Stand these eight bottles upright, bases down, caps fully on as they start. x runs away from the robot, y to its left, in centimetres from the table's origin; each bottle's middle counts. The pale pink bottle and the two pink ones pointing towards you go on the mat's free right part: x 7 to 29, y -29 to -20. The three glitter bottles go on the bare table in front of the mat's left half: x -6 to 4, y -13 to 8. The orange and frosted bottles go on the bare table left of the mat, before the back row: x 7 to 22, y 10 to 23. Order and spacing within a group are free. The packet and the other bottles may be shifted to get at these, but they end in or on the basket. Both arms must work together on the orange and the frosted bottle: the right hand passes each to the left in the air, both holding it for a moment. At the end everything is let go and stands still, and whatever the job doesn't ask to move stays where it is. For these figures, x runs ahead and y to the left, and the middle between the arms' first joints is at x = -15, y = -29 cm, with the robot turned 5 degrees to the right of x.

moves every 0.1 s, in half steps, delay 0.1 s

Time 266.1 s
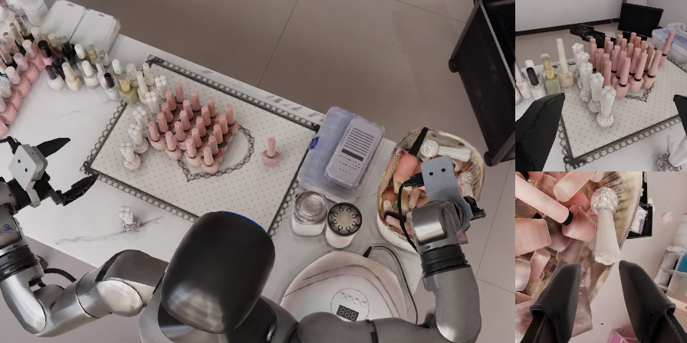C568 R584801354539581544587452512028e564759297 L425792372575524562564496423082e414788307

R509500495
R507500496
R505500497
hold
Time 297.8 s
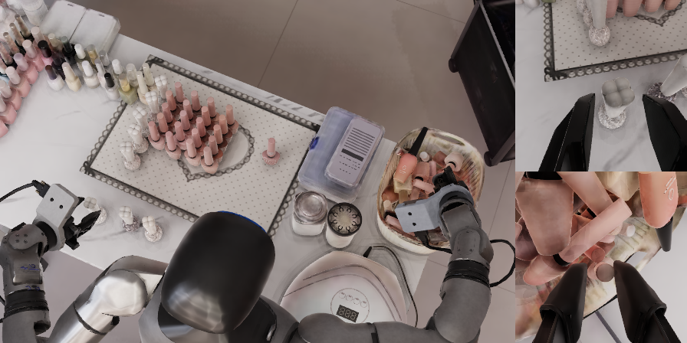C568 R577807368503576565458442570020e565762295 L424813356549559564580499440035e417778287

R497498504500498500480 L478432473505502497500
R497500504498498501488 L481430470506502499500
R495500503498498501488 L483436470508500498500
R498500501500500500488 L490452478507500501500
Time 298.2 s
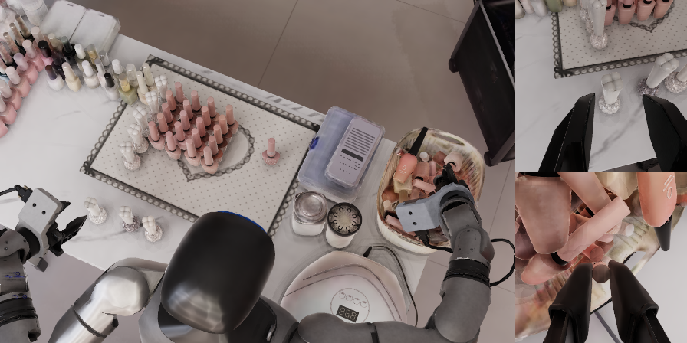C568 R577807368502576565458442570012e564762296 L421804352550558565579500439035e417773283

L492466486
R500492500 L495480491
R502486499 L495490496
R502476499 L496494497
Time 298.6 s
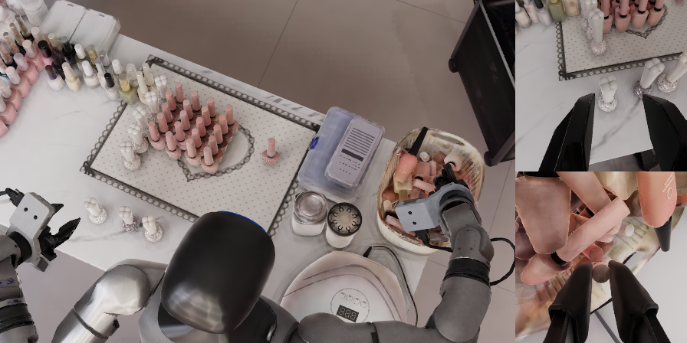C568 R577807368504577564457443570012e564762296 L420799349550556566579501439035e418771281

R499466503 L496496497
R497462504 L496496497
R496464505504502503490 L496496497
R495470503
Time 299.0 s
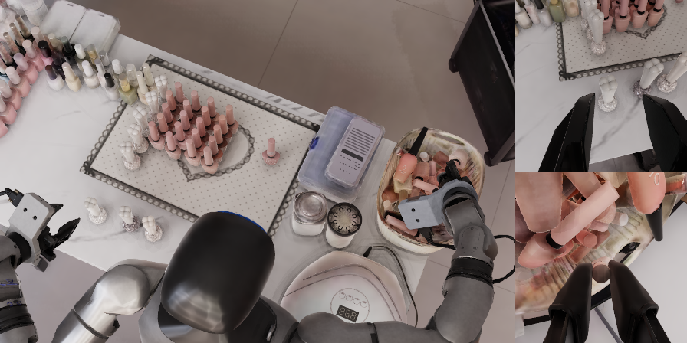C568 R578802368505577564457444571012e565760295 L420798349550556566579501439035e418771281

R493472504
R496476505
R497478504505502502490
R497478504
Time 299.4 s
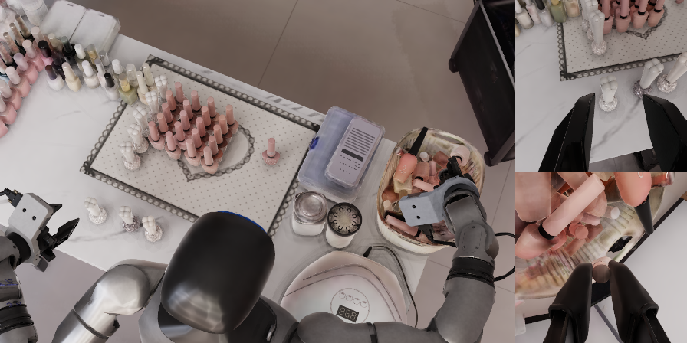C568 R578799368505577564458443571012e565759295 L420798349550556566579502439035e418770280

R497474504505502502490
R497480504
R497484504
R497490504
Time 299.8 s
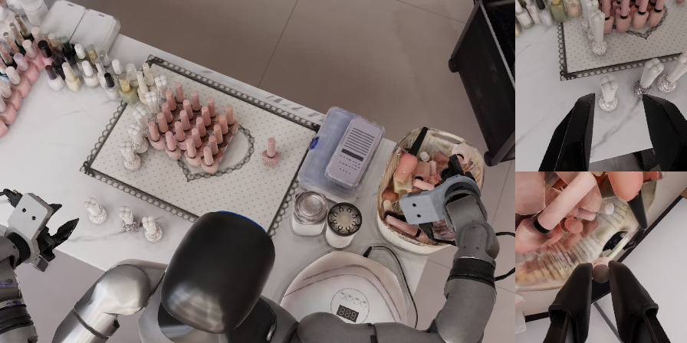C568 R578797368506576565458443571012e565758294 L420798349550556566579502439035e418770280

R497492504
R497490504
R497492502
R498496501
hold
